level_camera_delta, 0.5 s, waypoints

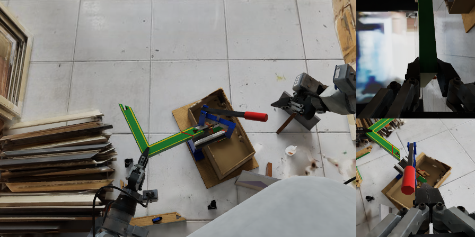R 249 843 372, -61 76 24, 37 1 93, 0. L -91 1015 294, 34 7 94, -3 100 -7, 20. Camera 1190, 0 93 37, 100 0 0

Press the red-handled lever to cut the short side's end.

R500500501500500500500 L503524507504501499480
